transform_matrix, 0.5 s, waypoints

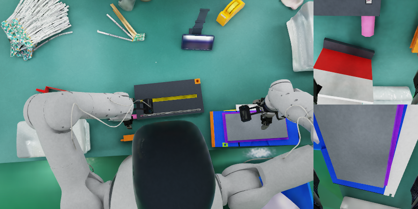R 251 -470 108, -23 0 -97, 97 0 -23, 121. L 296 138 94, 1 -4 -100, -100 -5 -1, 121. Camera 147 17 1279, 16 -1 -99, -6 -100 0
right matrix: -0.001 0.974 -0.228 0.251 1.000 0.001 0.000 -0.470 0.000 -0.228 -0.974 0.108; gripper: 0.121
left matrix: 0.046 -0.999 0.009 0.296 -0.998 -0.046 -0.038 0.138 0.038 -0.007 -0.999 0.094; gripper: 0.121

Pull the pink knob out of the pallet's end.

right matrix: -0.002 0.975 -0.220 0.251 1.000 0.002 -0.002 -0.470 -0.001 -0.220 -0.975 0.099; gripper: 0.098
left matrix: 0.042 -0.999 0.000 0.293 -0.998 -0.042 -0.039 0.136 0.039 0.002 -0.999 0.086; gripper: 0.092
